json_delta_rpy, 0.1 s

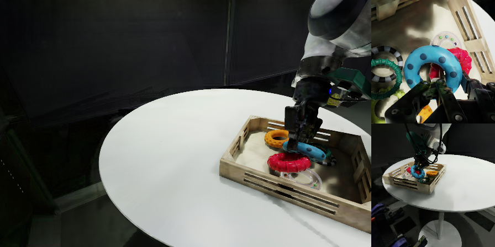R 459 157 66, -24 51 -83, 14 86 49, 30. Camera 281 573 350, 76 -43 -48, -51 -86 -5

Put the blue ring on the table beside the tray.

{"arm": {"position": {"x": 2.8, "y": -3.2, "z": 14.6}, "rotation": {"roll": -1.2, "pitch": -0.3, "yaw": 0.0}, "grip": 0.00}}
